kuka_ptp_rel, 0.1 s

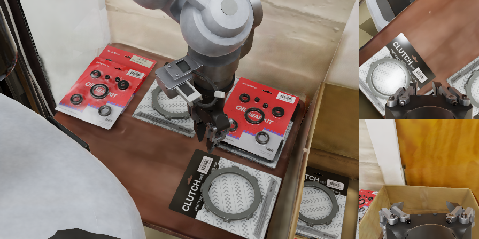R joints -8 -34 -19 110 93 -31 -39, 417 -441 323, 76 32 -57, 39 -92 0, 90. L joints 121 74 -86 -106 -4 -29 54, 368 -7 58, 0 0 -100, 35 94 0, 31. Camera -19 -247 731, 48 37 -80, 62 -79 0

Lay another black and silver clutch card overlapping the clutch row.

L: PTP_REL {A1 0.44, A2 0.49, A3 -0.57, A4 0.46, A5 0.60, A6 -0.65, A7 -0.01}
L: GRIP(30.7)
